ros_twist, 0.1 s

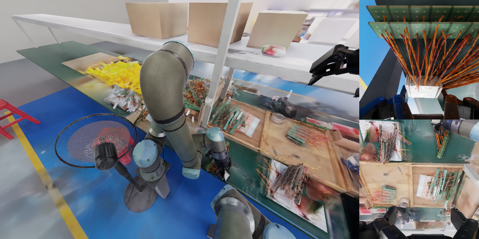R 324 -189 559, 49 0 -87, 0 100 0, 87. L 200 -109 18, -11 -49 -87, 98 -21 0, 51. Camera -121 0 716, 57 38 -73, 55 -83 0

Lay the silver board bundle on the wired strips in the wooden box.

right_twist: {linear: {x: 0.000, y: 0.000, z: 0.000}, angular: {x: 0.00, y: 0.00, z: 0.00}}
right_gripper: {position: 0.087}
left_twist: {linear: {x: 0.000, y: 0.001, z: 0.007}, angular: {x: 0.00, y: 0.00, z: 0.00}}
left_gripper: {position: 0.010}
